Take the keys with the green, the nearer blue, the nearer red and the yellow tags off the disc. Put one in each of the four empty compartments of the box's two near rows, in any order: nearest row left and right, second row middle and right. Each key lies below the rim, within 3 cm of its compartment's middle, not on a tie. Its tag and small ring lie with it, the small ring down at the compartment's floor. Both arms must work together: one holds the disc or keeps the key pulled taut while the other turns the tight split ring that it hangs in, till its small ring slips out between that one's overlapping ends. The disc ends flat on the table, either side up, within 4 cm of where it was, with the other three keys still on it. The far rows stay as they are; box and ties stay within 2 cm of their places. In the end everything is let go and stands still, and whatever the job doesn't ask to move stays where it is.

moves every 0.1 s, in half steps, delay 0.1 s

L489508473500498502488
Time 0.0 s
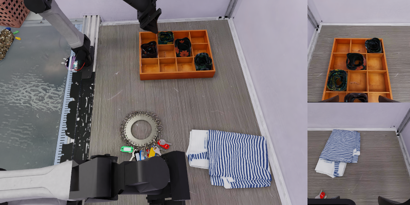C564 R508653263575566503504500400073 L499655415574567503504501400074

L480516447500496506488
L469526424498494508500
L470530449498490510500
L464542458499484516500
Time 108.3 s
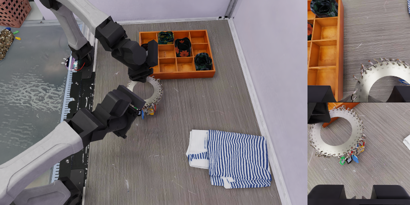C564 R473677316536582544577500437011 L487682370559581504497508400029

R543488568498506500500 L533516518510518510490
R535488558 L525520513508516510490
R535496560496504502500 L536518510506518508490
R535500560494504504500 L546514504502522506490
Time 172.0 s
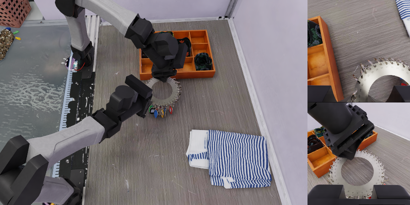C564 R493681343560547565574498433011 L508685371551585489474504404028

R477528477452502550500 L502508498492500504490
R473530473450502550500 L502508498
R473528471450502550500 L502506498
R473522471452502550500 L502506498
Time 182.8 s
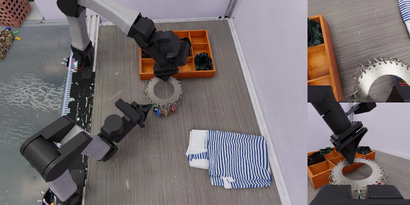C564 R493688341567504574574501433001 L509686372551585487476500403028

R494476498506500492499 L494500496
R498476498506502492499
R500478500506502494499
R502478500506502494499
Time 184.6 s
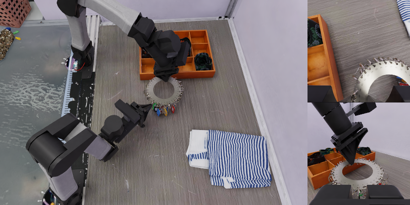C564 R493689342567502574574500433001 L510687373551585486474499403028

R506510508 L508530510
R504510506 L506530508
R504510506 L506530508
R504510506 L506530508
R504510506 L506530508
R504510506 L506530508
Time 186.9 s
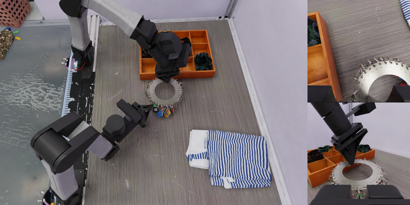C564 R494692342568504574574500432001 L511690373550585485474498403028

R500494506 L498502506
R500494504 L498502506
R500494504 L498502506
R500494504 L498502506
R500494504 L498502506
R500494504 L498502506
R500494504 L498502504
R500494504 L498502504
R500494504
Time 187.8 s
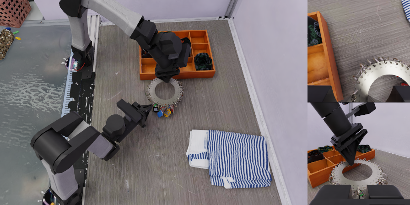C564 R494692343567504574574500433001 L511691374550585486475499403028

hold
hold
hold
hold
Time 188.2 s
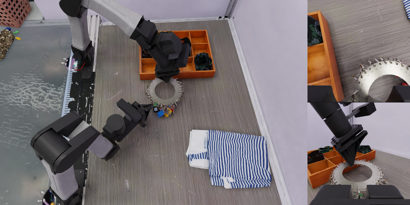C564 R494691343567503574574500433001 L511691374550585487475499403028

R500500498500500500514
R498502496500500500511
R496502496500500500510
R490514490 L502496496
R489524487492500506500 L508490494
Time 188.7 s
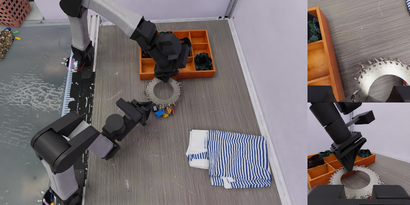C564 R495688344567499574574500433011 L510692375548587487474500403028

R489528487492500508500 L510490494
R489532487490500508500 L510490494498498494490
R489532485490500508500 L510490494498498494490
R489532485490500508500 L510488494498498494490
R489532485490500508500 L510490494498498494490
R489532485490500508500 L510490496498498494490
R489532485490500510500 L512488497498498494490
R491530488490500508500 L512490497498498494490
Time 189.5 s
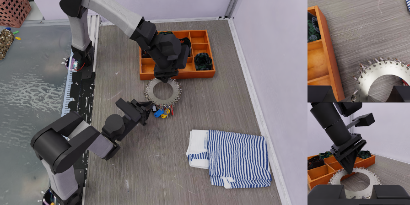C564 R495688344567498574574500433011 L509692374548587487474500403028

R492526492492500508500 L512490497498498494490
R494522494494500506500 L512488497498498494490
R494520494494500506500 L512490497498498494490
R494520492494500506500 L512488497498498494490
R494520492494500506500 L512488497498498494490
R494522494494500506500 L512490497498498494490
R492522494494500506500 L512490497498498494490
R492520494494500506500 L512488497498498494490
R494520492494500506500 L512488497498498494490
R494522492494500506500 L512488497498498494490
R494522492494500506500 L512488497498498494490
R492520494494500506500 L512488497498498494490
R492520494494500506500 L512490497498498494490
R494520494494500506500 L512490497498498494490
R494520492494500506500 L510490496
R494520492494500506500 L510490496
R494520494494500506500 L510490496498498494490
R492522494494500506500 L512490497498498494490
R492522494494500506500 L512490499498498494490
R494520492494500506500 L512490499
R492522492490500510500 L512490499
R490524490485500513500 L512490499
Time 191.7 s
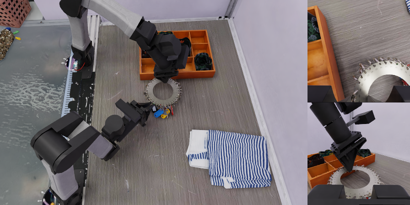C564 R494689343567500574574500433011 L509692374548587487474500403028

R489526487483500515500 L512490499498498494490
R489528487481500517500 L512490499498498494490
R489534487479500519500 L510490498
R489540487477500521500 L508490498
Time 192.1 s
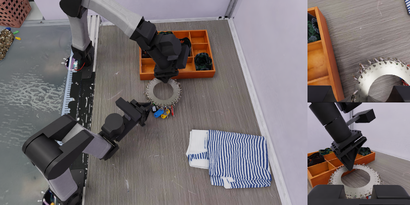C564 R494689342567504574574500433011 L510692374549586487474500403028

R490534490481500517500 L506492498
R492528492487500513500 L504492498
R496522496492500510500 L504492500
R496516498494500508500 L504492498
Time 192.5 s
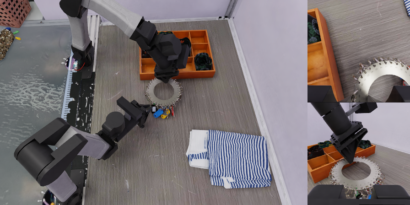C564 R493691341567513573574499433011 L510692374549586487474500403028

R496512500496500506500 L504492498
R498510500496500506500 L504492498
R498510498496500506500 L504492498
R498508500496500506500 L504492498
R498508500496500506500 L504492498
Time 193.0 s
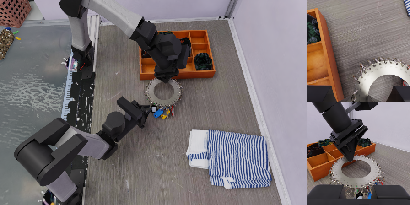C564 R492692341567514573574499433011 L510692374549586487474500403028

R498506500 L504492498
R498504500 L504494498
L504494498
L504494498
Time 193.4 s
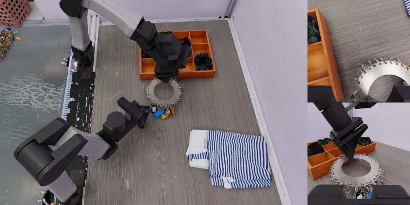C564 R492693341567515573574499433011 L510692374549586487474500403028

L502494498
L502494500
L502494500
L502494500
L502494500
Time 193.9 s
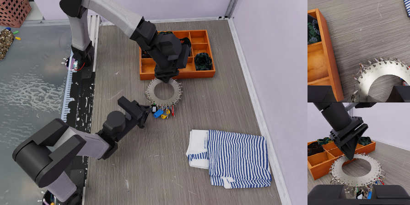C564 R492693341566516573574499433011 L510691374549586487474500403028

L502494498
L502494500
L502494500
L502494500
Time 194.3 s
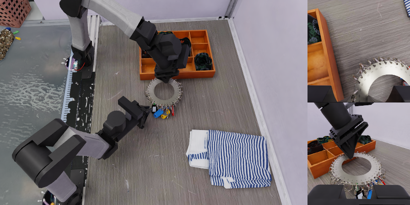C564 R492693341566517573574499433011 L510691374549586487474500403028

L502494500
L502494500
L502494500
R500498500 L502494500
R498496498 L502494500
R498496500490500510500 L502494500
R498496502477500521500 L502494500
R496496502467500530500 L502496500
R490512496458500536500
R483540483448500546500
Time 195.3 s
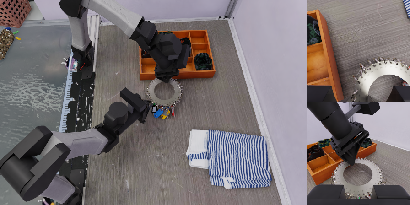C564 R494685344565523572574500433011 L510691374550586487474500403028

R477564475442500551500
R481570475439500553500
R483566477444500549500
R483568477452500540500
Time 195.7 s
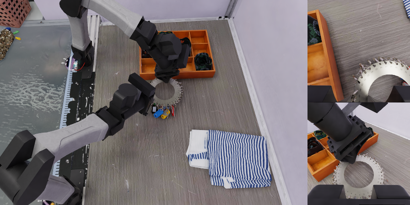C564 R495682345560546566574500433011 L511691374550586487474500403028

R479574471450500542500
R478568467448500546500
R483552475448500548500
R483540477448500546500
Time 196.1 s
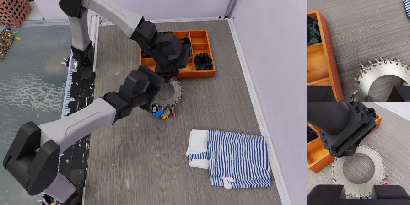C564 R495684346551567554574499433011 L511691374550586487474500403028

R479544473448500548500
R476550467446500550500
R472554463456500542500
R470552461467500530500
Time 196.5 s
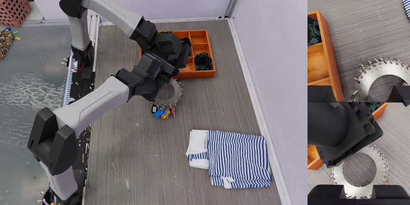C564 R496683348539583541574498433011 L511691374550586487474500403028

R470546461477500523500
R481538473485500515500
R493532486491500512500
R498528492494500508500
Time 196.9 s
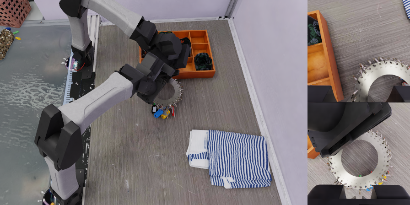C564 R493685344532589533575498433011 L511691374550586487474500403028

R500528494494500508500
R500526494494500508500
R502526494496500506500
R502528494496500506500
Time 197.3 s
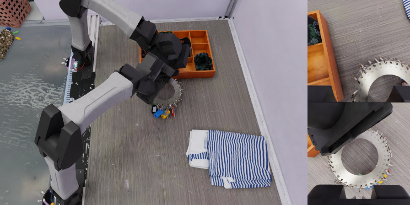C564 R492685344531590532575498433011 L511691374550586487474500403028

R502528496496500506500
R502528494496500506500
R502528496496500506500
R502528494496500506500
R502528494496500506500
R502528494496500506500
R502528496496500506500
R502528496496500506500
R502528494496500506500
R502524494496500506500
R502524494496502506500
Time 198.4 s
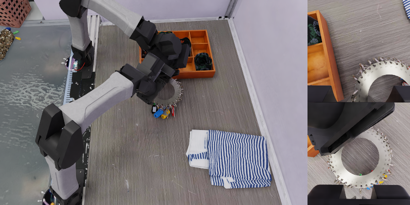C564 R492686344530590532575498434011 L511691374550586486474500403028

R502522494496502504500
R502522494496502504500
R502522494
R502522494
R504526496
R506528498
R508526498
R510520500
R510516504
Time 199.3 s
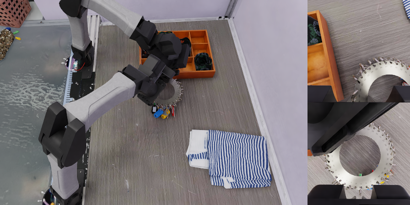C564 R492689344529591530574498433011 L511691374550586486474500403028

R512516507
R510514506
R510510504
R508506504
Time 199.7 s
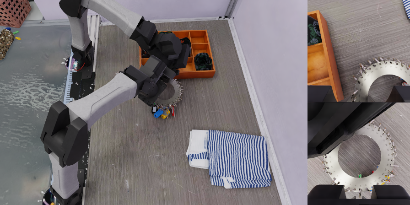C564 R493691344528591529574498433011 L511691374550586486474500403028

R508504504
R508504504
R508504502
R508504502
R508504502
R508504502
R508504502
R506504502
R504506502
R500504502
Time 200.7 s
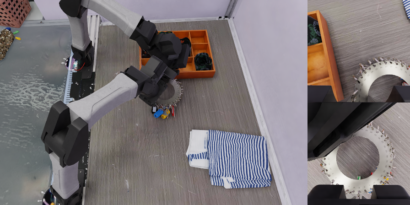C564 R494691344529591530574498433011 L511691374550586486474500403028

R498504502
R498504500
R498504500
R498504500
R498504500
R498504500
R498504500
R498504500
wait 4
R498502500500498502488
R498502500500498502488
